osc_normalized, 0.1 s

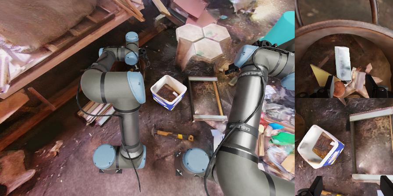R 377 -398 412, 26 31 -91, -2 -94 -33, 87. L 642 132 101, 0 -2 -100, -91 -41 1, 51. Camera -106 18 1016, 49 1 -87, 4 -100 1

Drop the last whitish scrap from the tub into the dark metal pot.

[0.000, 0.000, 0.000, 0.000, 0.000, 0.000, -0.99, -0.054, -0.066, 0.122, -0.044, -0.018, -0.029, -0.16]
